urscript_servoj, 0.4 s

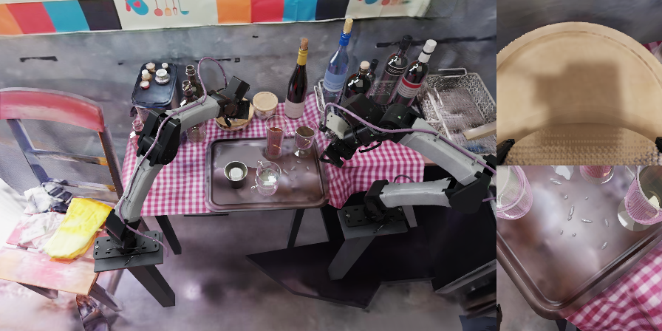R joints 47 50 61 -70 0 -1, 137 -249 231, 35 38 -85, 75 -66 1, 89. L joints -46 138 116 -32 -20 -24, 465 9 84, 64 -16 -76, -25 -97 -1, 74. Camera -446 76 1081, 54 -7 -84, -13 -99 0
servoj([0.8266, 0.8662, 1.0594, -1.2169, -0.0036, -0.0229]) # right
rq_move(1) # right
servoj([-0.7972, 2.4114, 2.0296, -0.5532, -0.3518, -0.4239]) # left
rq_move(43) # left

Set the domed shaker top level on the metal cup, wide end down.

rq_move(0) # right
servoj([-0.8113, 2.3621, 2.1030, -0.7387, -0.3212, -0.5590]) # left
rq_move(161) # left
